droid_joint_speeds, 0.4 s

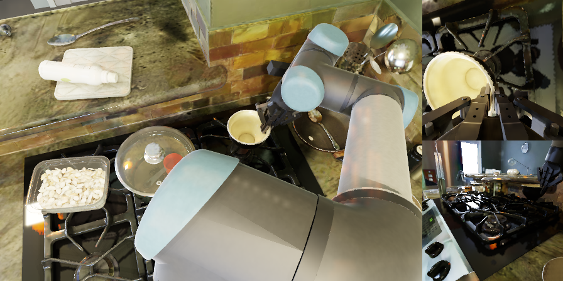R joints -222 -59 81 -101 -76 -34, 601 -286 135, 4 30 -95, -16 -94 -30, 4. Camera 159 -3 827, 53 -15 -83, -28 -96 0

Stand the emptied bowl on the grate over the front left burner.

[0.04, -0.53, 0.18, 0.33, 0.01, 0.04, 1.00]
